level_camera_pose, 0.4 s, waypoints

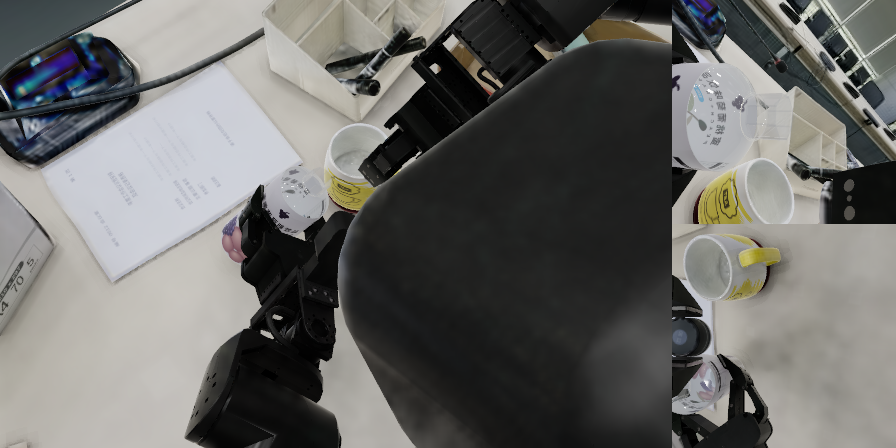R 50 740 423, -45 89 -2, -59 -31 -75, 31. L -61 815 408, -9 34 94, 83 54 -11, 66. Camera 944, 0 90 43, 100 0 0
R512685356455589498441469425031 L485704352491534594583554489066

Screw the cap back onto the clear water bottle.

R500680352446584494455465418000 L485704352491534594583554489025
